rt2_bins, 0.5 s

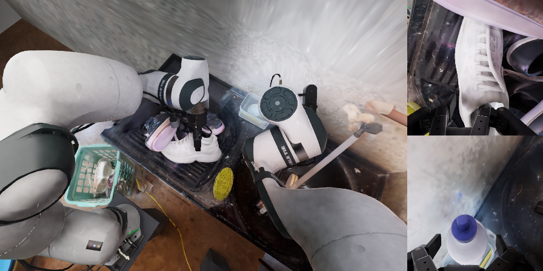R 661 -55 962, 56 -11 -82, -75 -49 -44, 89. L 419 149 826, -42 -28 -86, 72 48 -50, 42. Camera 229 6 1572, 30 18 -94, 54 -84 1

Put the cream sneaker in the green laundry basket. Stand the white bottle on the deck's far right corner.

0 128 128 128 127 128 128 154 128 127 128 128 128 129 254
